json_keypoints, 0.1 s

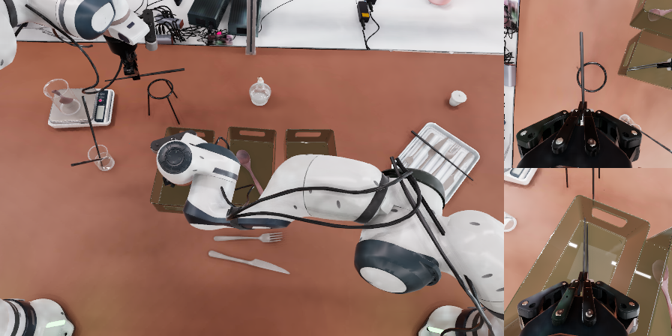R 422 188 32, 31 10 -94, 36 -93 2, 6. L 692 350 174, 0 0 -100, -98 -22 0, 5. Camera -5 5 961, 45 -1 -89, 1 -100 2
{"right": {"points": [384.4, 175.9, 145.2, 417.5, 200.3, 31.8, 426.8, 176.4, 32.2]}, "left": {"points": [692.6, 349.8, 294.2, 679.8, 347.3, 174.2, 704.4, 352.8, 174.1]}}

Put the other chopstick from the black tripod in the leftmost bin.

{"right": {"points": [380.9, 181.7, 136.3, 415.0, 206.3, 23.5, 422.6, 187.2, 23.5]}, "left": {"points": [692.6, 349.8, 294.3, 682.1, 347.8, 174.4, 701.9, 352.3, 174.3]}}
